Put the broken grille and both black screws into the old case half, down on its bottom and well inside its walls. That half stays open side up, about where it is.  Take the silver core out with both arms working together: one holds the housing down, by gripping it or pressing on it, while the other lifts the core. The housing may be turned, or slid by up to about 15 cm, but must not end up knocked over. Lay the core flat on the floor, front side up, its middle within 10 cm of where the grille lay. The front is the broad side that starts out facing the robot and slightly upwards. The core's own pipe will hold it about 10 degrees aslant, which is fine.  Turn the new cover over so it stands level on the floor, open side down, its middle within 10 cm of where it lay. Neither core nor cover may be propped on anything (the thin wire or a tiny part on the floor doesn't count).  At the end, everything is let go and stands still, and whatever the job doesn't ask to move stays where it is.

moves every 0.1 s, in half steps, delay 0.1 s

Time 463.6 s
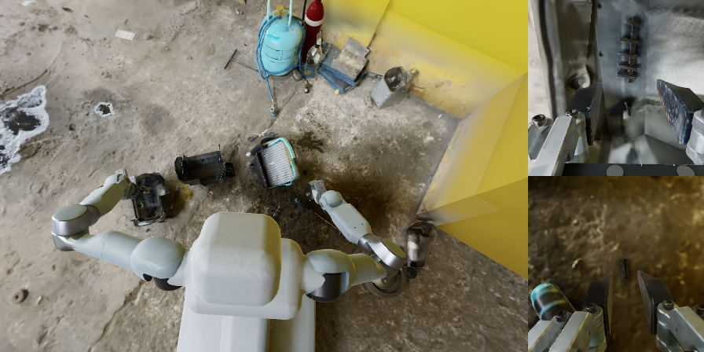C571 R565865352483591538591500541023e609746255 L340849343496599510593500537045e352705277

R504514500
R504514500500496500500
R500514500
R498514504
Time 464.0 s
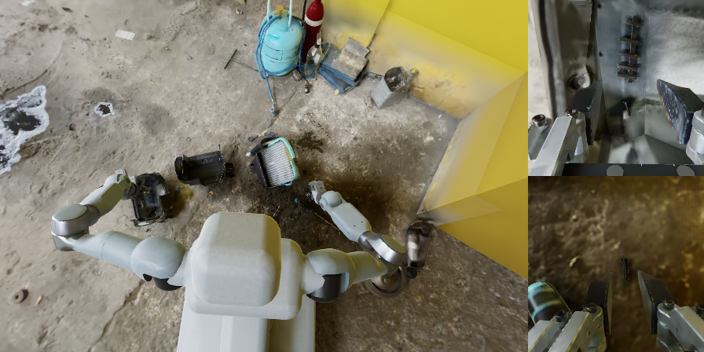C571 R565868352482591538590500543023e609745258 L340849343496599510593500537045e352705277

R497514506500498500500
R496512504e498496520
R499512506500498500493e500496520
R501512508500498500493
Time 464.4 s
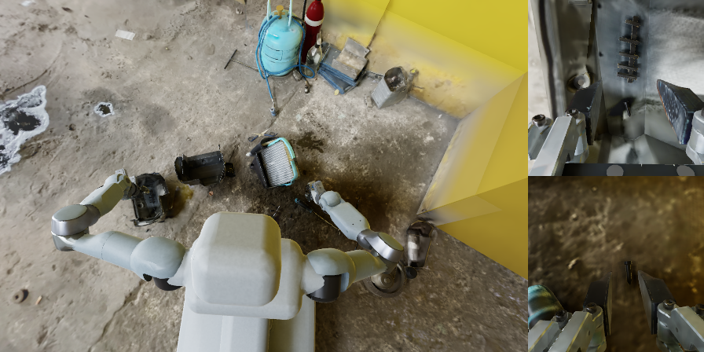C571 R565871353482591538590500544023e608745260 L340849343496599510593500537045e352705277

R501508506500500500495
R496506502
R498506502
R500506502
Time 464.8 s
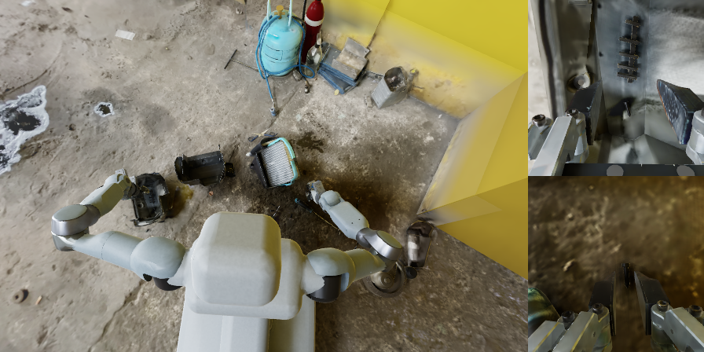C571 R565872353481591538590500544017e608746261 L340849343496599510593500537045e352705277

R500504502
R498504502e501494514
R496506502e501494514
R502506502
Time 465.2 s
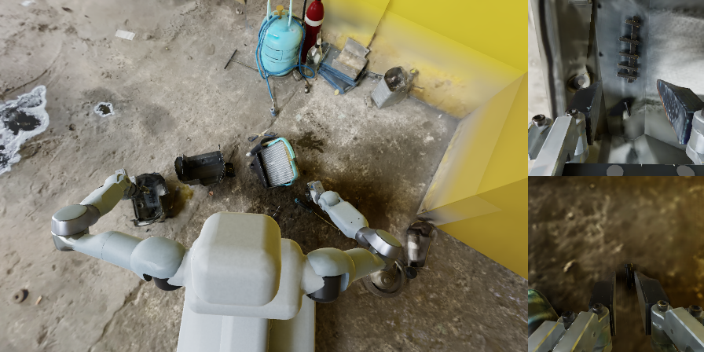C571 R564873354481590538590500544017e607746262 L340849343496599510593500537045e352705277

R504506500
R500500500
hold
hold
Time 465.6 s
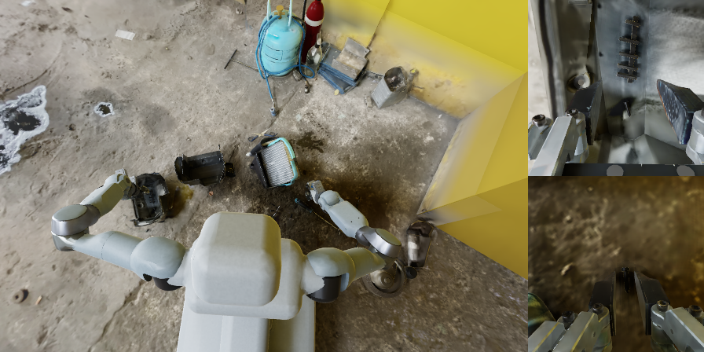C571 R564873354481590538590500544017e607745263 L340849343496599510593500537045e352705277

hold
hold
R500502500500500500494
R500504500500500500494
R500504500500500500484
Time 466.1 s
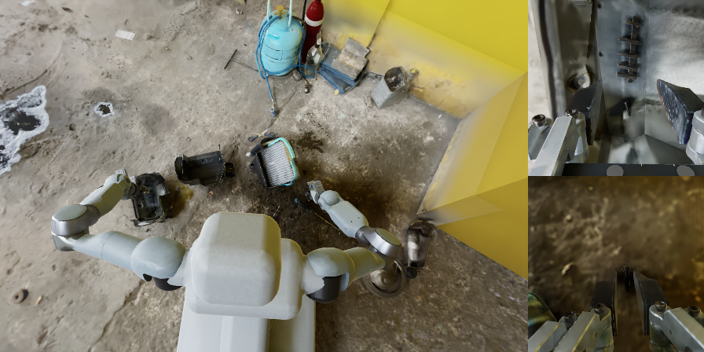C571 R564873354481591538590500544013e607745263 L340849343496599510593500537045e352705277

R502502500500500500487
R502502500500500500495
R502502500500500500495
R502502500500500500495
R502476498
R504452496
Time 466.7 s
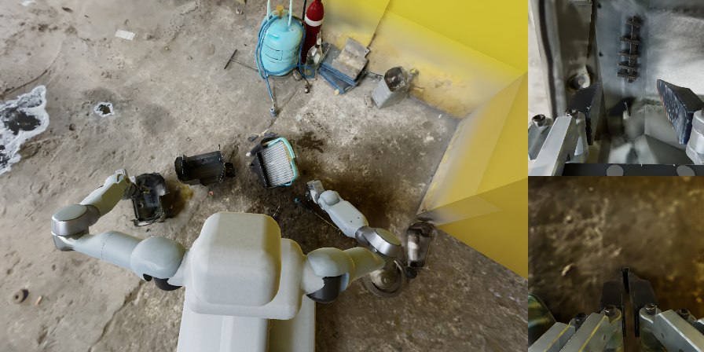C571 R564872353482591538590500544006e608744263 L340849343496599510593500537045e352705277

R502442500
R498446500
R496466500
R496486502
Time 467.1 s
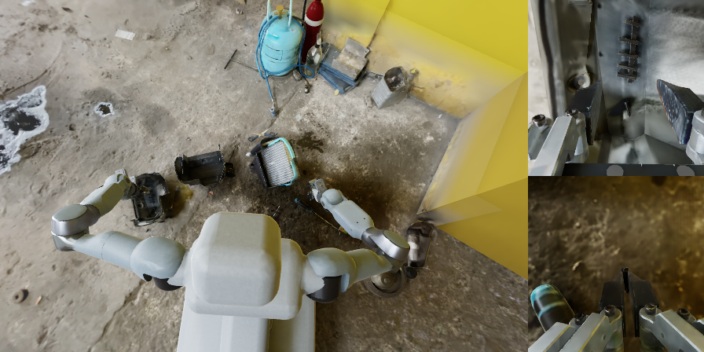C571 R565863353482591538590500544006e612740260 L340849343496599510593500537045e352705277

R496498500
hold
hold
R504482484498516500495
R509464467496530500495
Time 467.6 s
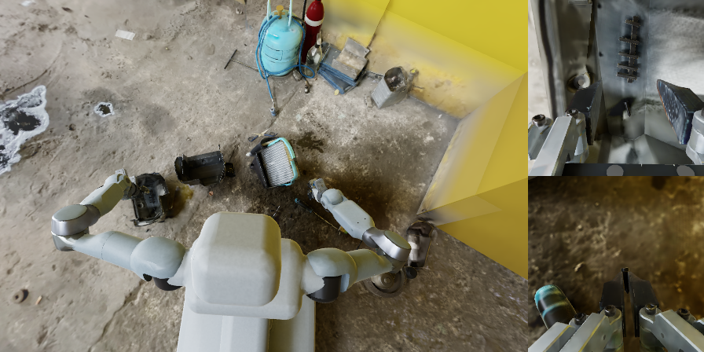C571 R566862352484591538592500539006e613739258 L340849343496599510593500537045e352705277

R503446445494546501495
R498436434492558501495
R458452434492560501495e495512466
R428470442496562500495e470546481
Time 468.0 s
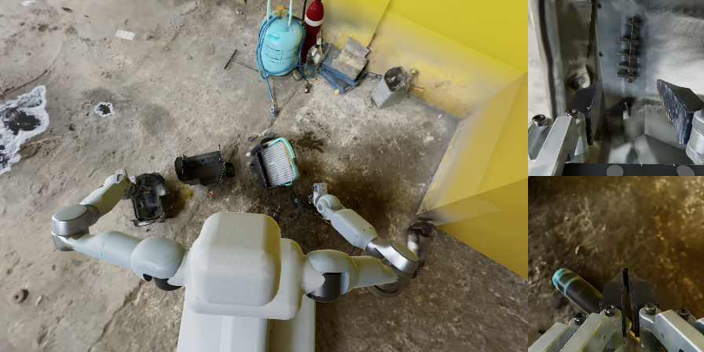C571 R568853342499593537600499505006e614739250 L340849343496599510593500537045e352705277

R400498457500560502495
R397520470502562502495
R403544491504564500495
R412564506506564497495
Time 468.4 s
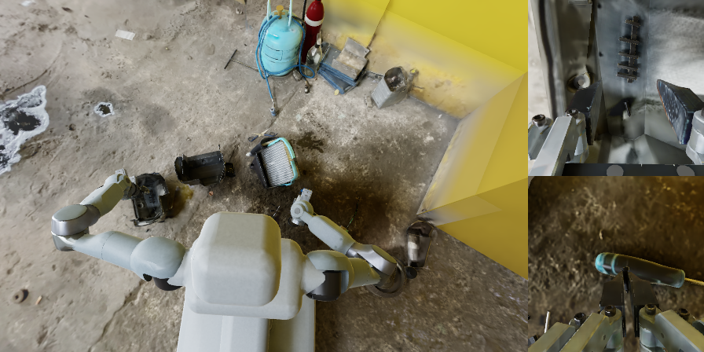C571 R551853335517592534591499458006e600755249 L340849343496599510593500537045e352705277

R431568513506556497495
R445566509504546498495e376566510
R475552508502528496495e414540504
R488544499500514498495
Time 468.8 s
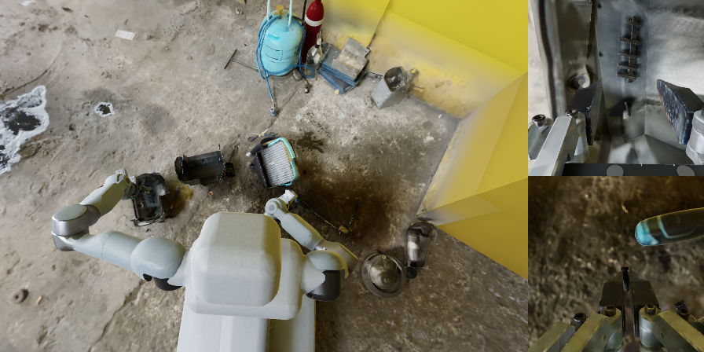C571 R535866337530591529569500427006e574772252 L340849343496599510593500537045e352705277

R504538500500508498495
R498534500
R500518502502502500519
R502504504502502500519
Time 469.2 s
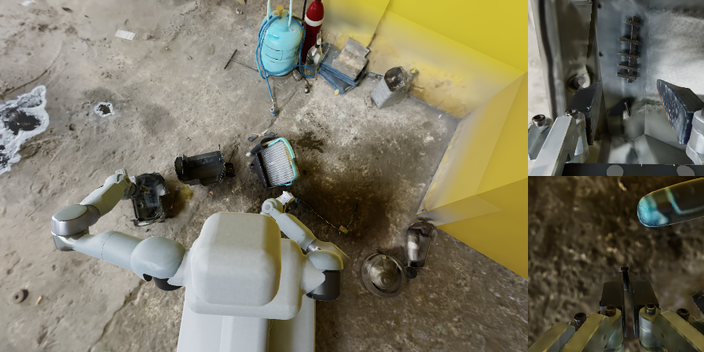C571 R536872336532591528566499425007e569775252 L340849343496599510593500537045e352705277

R500500504500500500515
R498500502500500500505
hold
R498498504
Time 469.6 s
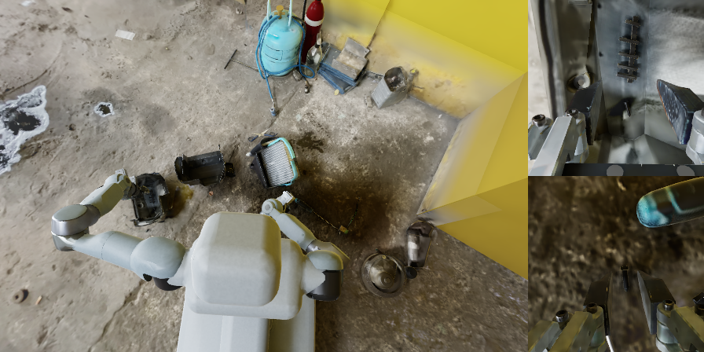C571 R536873337532591528566499425023e569775253 L340849343496599510593500537045e352705277

hold
hold
hold
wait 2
R500472496 L514474499500506500479
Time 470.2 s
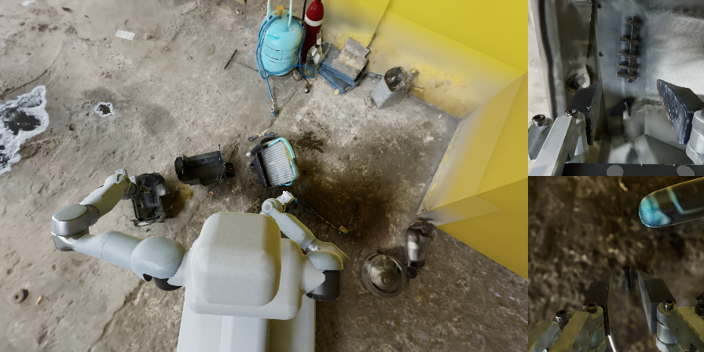C571 R535873337532591528566500425023e569775252 L340849343496599510593500537045e351704275

R497446492 L528446497502510498479
R496410482 L550408499504516496486
R497384470 L566384500504522496500
R503372486503484508540e548480455 L593392505505524493500
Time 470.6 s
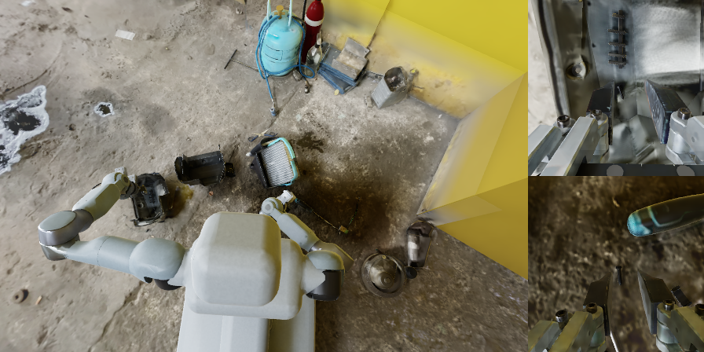C571 R536856333533590527565498424023e575772250 L347833341498599510596499526025e349698267

R508368503505472516540e564470454 L609412504507524493500
R524368518506464520540 L630446496506526495500
R530366537506454524540 L642470493506526495500
R535364547508452523536 L654488492506526495500
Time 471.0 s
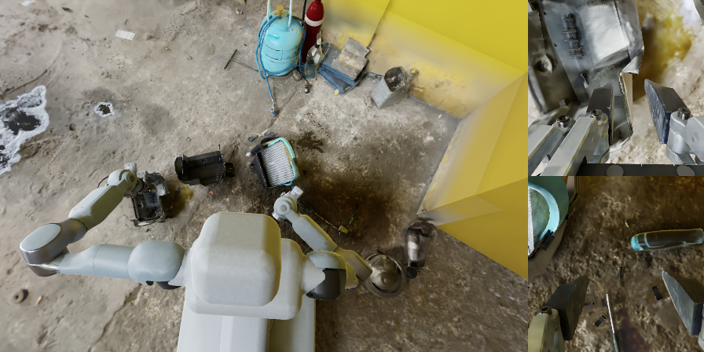C571 R538834335515593533580508441071e589764244 L367821341502599514599496512025e348693260

R539360551510452521523 L656494491506526495500
R539364551510452521510 L661498487506526495500
R543370554510452521500 L655500483506526495500
R538406581514454521500e568390522 L655502481504526496500
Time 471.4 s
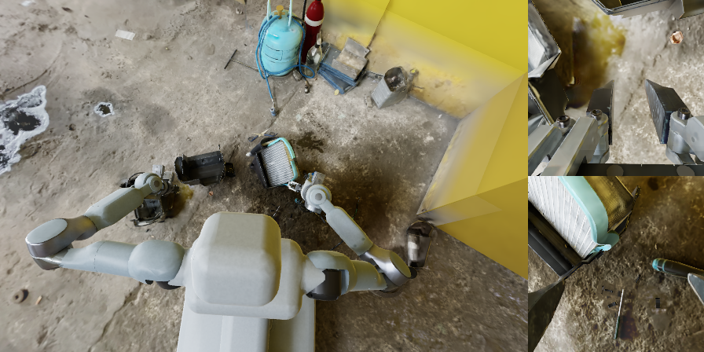C571 R544804345480591537594529480101e613740247 L401820340508598519599493492025e349697267

R536444607516456521500e566362562 L653502484504526496500
R519494613518456518500 L653506484506526495500e522556562
R511524621522456516500 L647512484506524495500e528566566
R484550612520458518500e484492604 L649518484506524495500
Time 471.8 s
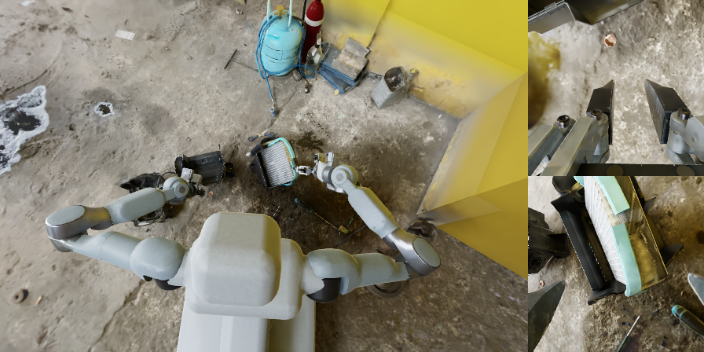C571 R545798367454579540589544515101e621722259 L432821338514597521596492474025e354707280

R468562607522460518500e462530606 L644520489506524497500
R475554575515474513500 L643528487506524497500
R490540547507486507500 L637534487508524497500
R500520524502494504500 L635544485508524499500
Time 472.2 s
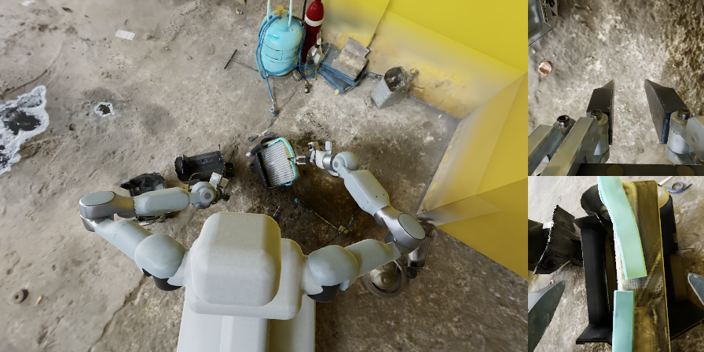C571 R538806382438569537578549539101e617724273 L458825337519595523591492460025e364719295

R503508508e500484518 L633550487508522499500
R504502498e505474512 L631556488506522499500
R504502496 L626562490508522501500
R504504496 L624566492508522501500
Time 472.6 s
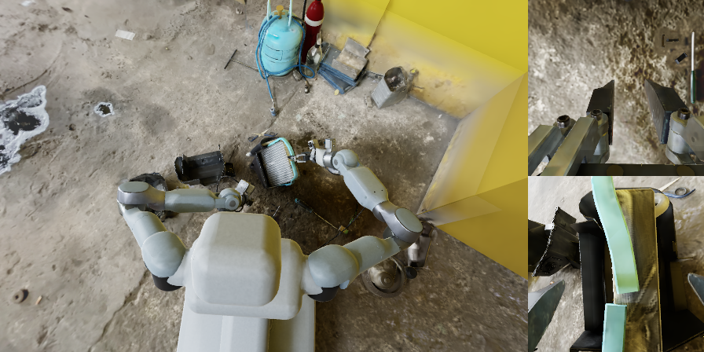C571 R538808384437568537577550540101e615723277 L487835335524594525583494444025e383734308

R502502496 L624568490508520499500
R502504496e503478510 L622568493510520501500
R500504496e503474514 L624570490508522501500
R502500500 L610576498506518501500
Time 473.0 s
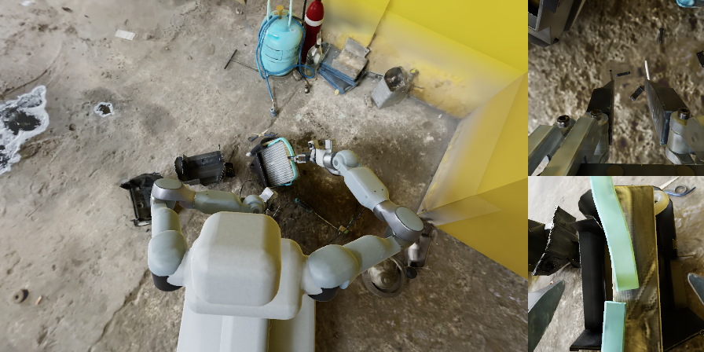C571 R538808384437568537577550540101e616721278 L515847332529592527573497431025e407746314

L591582508506514501500
L551574513504508502500
L520560518
Re501480510 L500534516
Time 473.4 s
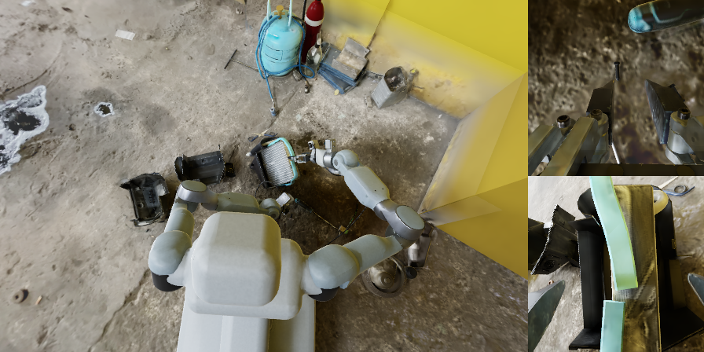C571 R538808384437569537577550540101e616720279 L532862334532591527566499425025e426753315

Re501482510 L499512506
hold
hold
hold
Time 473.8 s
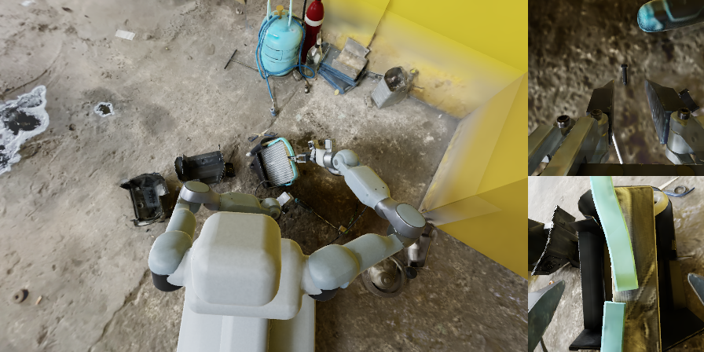C571 R538808384437568537577550540101e616718280 L532864334532591528566500425025e428753314

hold
hold
hold
hold
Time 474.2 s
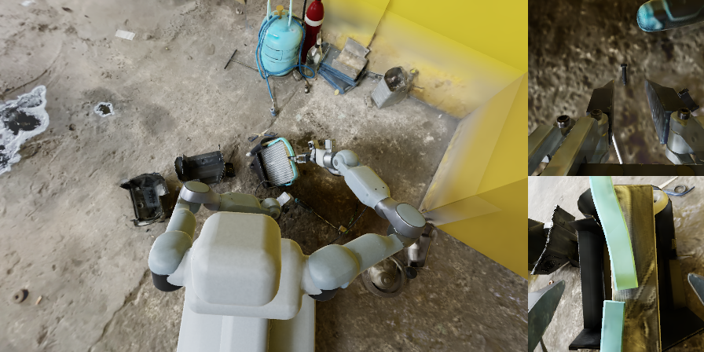C571 R538808384437569537577550540101e616718280 L532864334532591528566500425025e428753314

hold
L502514502500498500500
L505528506500494502500
L505532508500494502500
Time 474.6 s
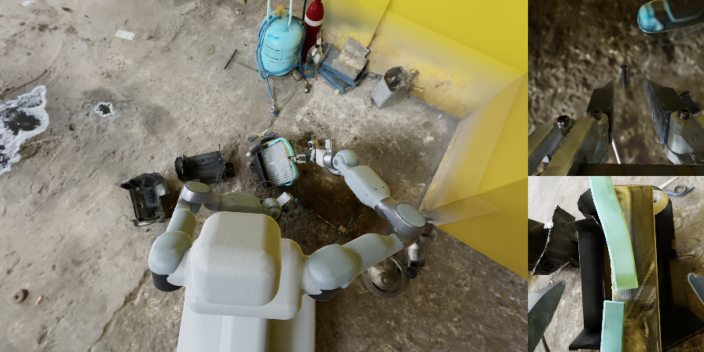C571 R538808384437569537577550540101e616718280 L533866335531591528567500426025e429754313

L505530510
L503526512502496500500
L503522510e513514485
L502518504500500502491
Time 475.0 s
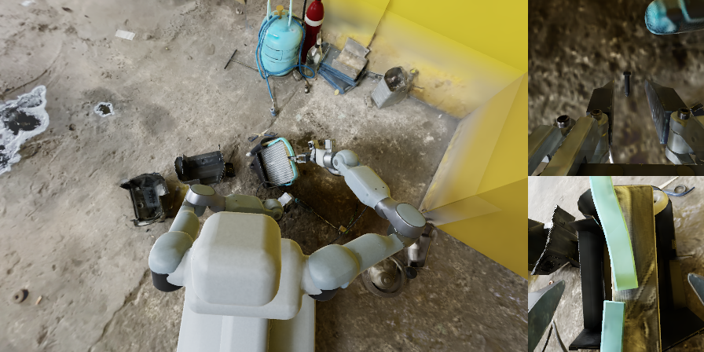C571 R538808384437569537577550540101e616718280 L534871336531590530569501427025e433756311

L498514502498500502491
L500506502500500500494
L496504502
L494504501
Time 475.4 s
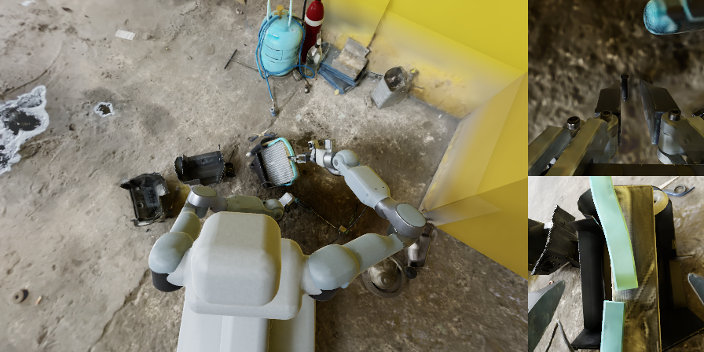C571 R538808384437569537577550540101e616718280 L535873337531590530569500427016e434758310

L494504501
L494504501
L494502501
L494502501
L496502500
L492504503500498500494
L490506505500500500494
L490506505500500502486
L488504505500498502489
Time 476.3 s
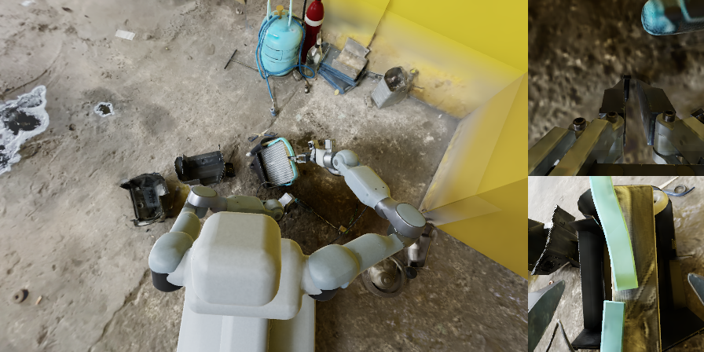C571 R538808384437569537577550540101e616718280 L535873336532590529569500427006e434758310

L490504505
L490504505
L490504505
L488478503
L488452501
L500438500
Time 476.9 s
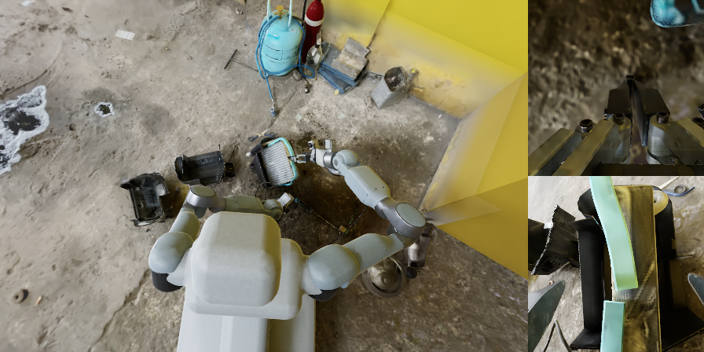C571 R538808384437569537577550540101e616718280 L533871337529591530569501428005e432757311

L510438497
L504466498
L504486502
L502496502
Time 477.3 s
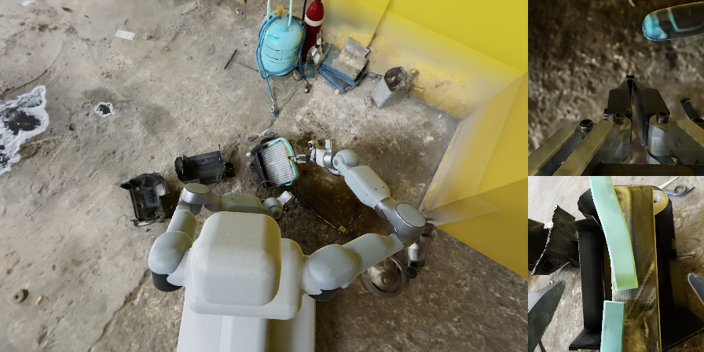C571 R538808384437569537577550540101e616718280 L533863336530591530569501428005e428755313

L500496502
L500496502
L500496502
hold
hold
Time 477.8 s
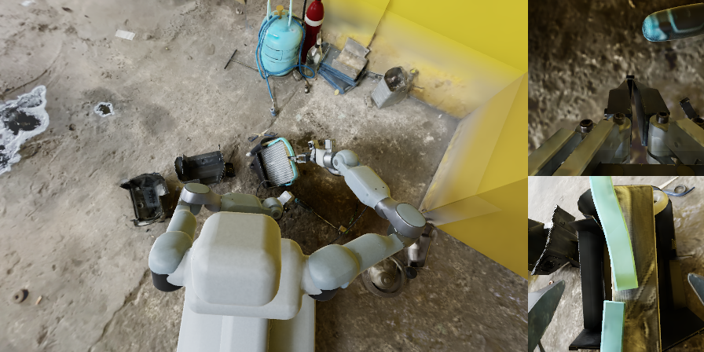C571 R538808384437569537577550540101e616718280 L533862336530591530569500428005e427754313

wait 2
L494474499
L486448495
L451436489498504502496
L416436478498508502496
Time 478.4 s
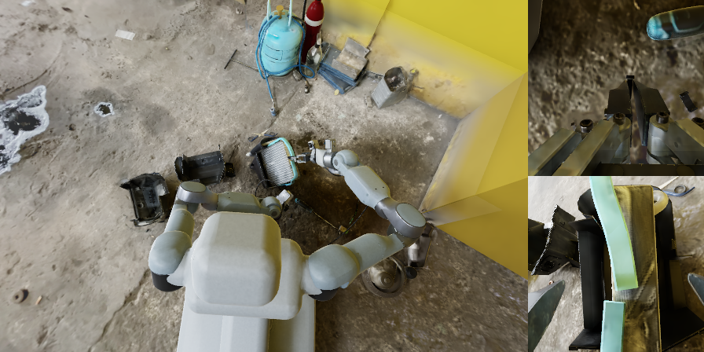C571 R538808384437568537577550540101e616718280 L528855335529591529569501427005e419751314

L385444477498508502496
L376450467496510502496
L374454466496510504496e387426499
L375454470498508504496e391416494
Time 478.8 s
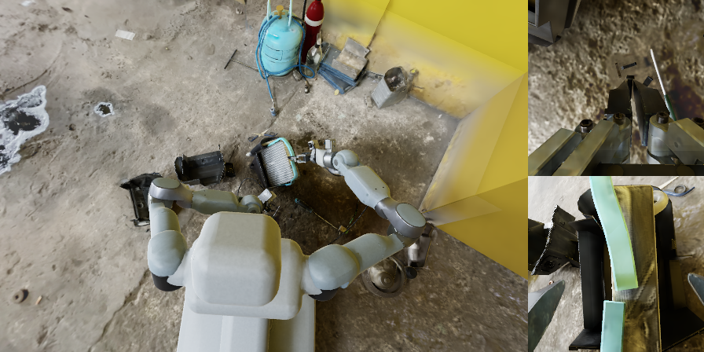C571 R538808384437569537577550540101e616718280 L501845331527593526565502424005e397740314

L373454472498508504496
L369458472496510504496
L369462474496510504496
L367466476496508504496
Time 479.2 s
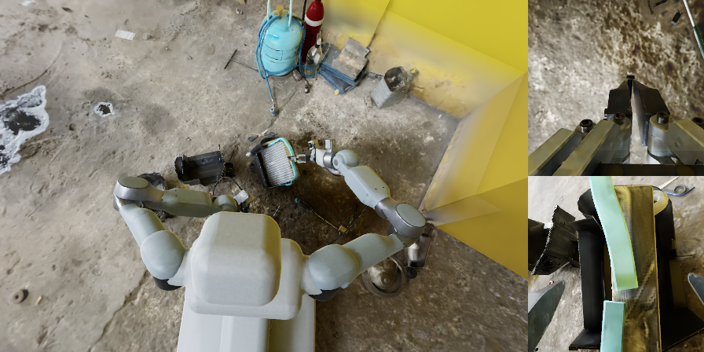C571 R538808384437568537577550540101e616718280 L477837327526594523561503421005e377725308

L365472478496508504496
L364476483496508504496e422410419
L362482485496506504496e433418410
L360486489498506504496
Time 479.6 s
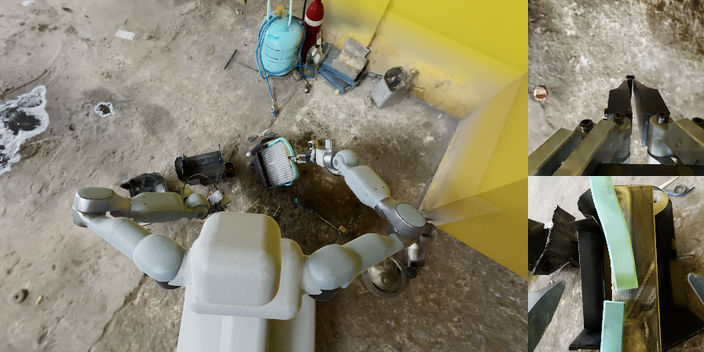C571 R538808384437568537577550540101e616718280 L449832323525595519555502417005e359707292

L357492493499506506496
L355494496497506506496
L353498500496504504496
L352502502498504504496
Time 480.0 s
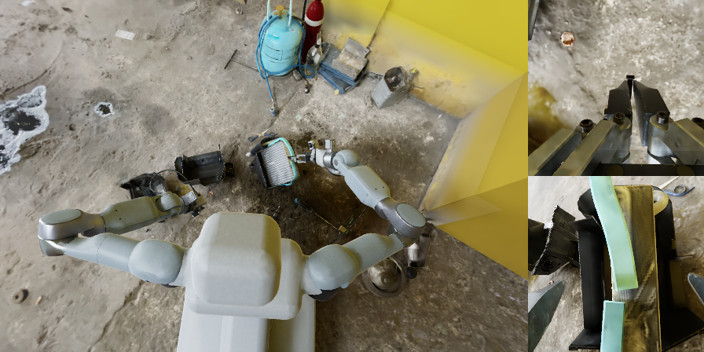C571 R538808384437568537577550540101e616718280 L417830321523596515550502413005e349696269

L350504502499504506496
L350502502497504506496
L348500504497506506496
L346500506499506506496
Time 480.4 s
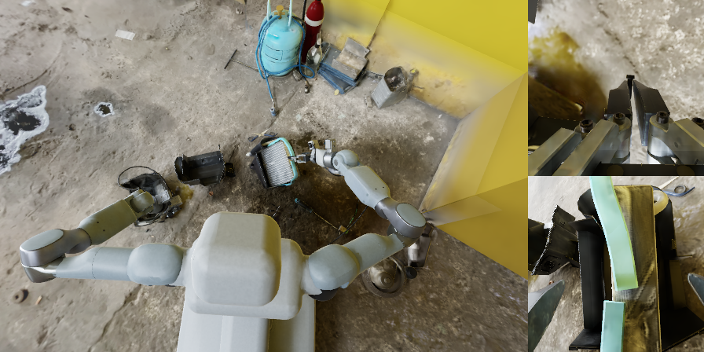C571 R538808384437569537577550540101e616718280 L388830321521597512544501410005e347692255

L348506508499504506496
L348510508497504508496
L360528527497506508496
L374548546497506506496
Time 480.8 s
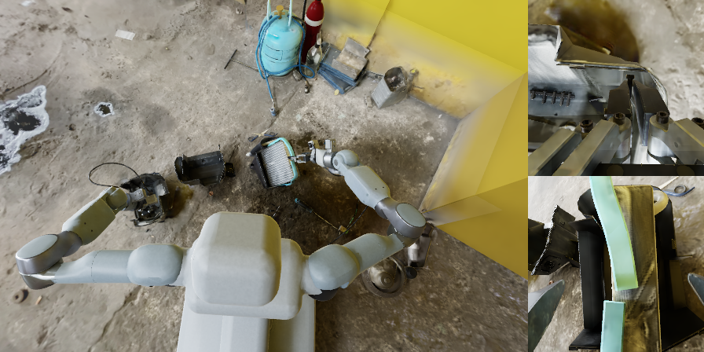C571 R538808384437569537577550540101e616718280 L363831323519598510541501409005e348692254

L396572548495506507496
L407588541495504507496
L440606522497504506496e528578590
L456614502497502506496e532594561
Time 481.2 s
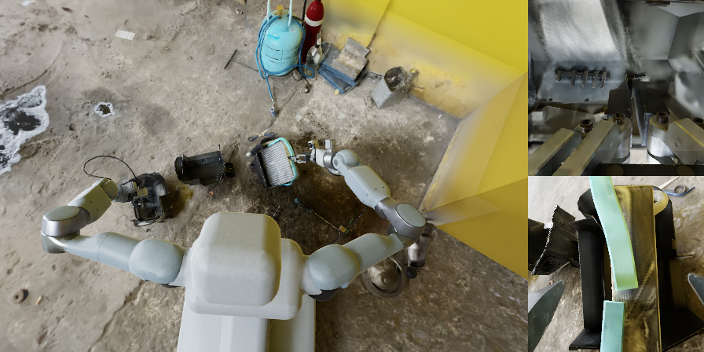C571 R538808384437568537577550540101e616718280 L345848335516598508536502407005e352702277

L483606488
L487592491
L487568491
L491554493
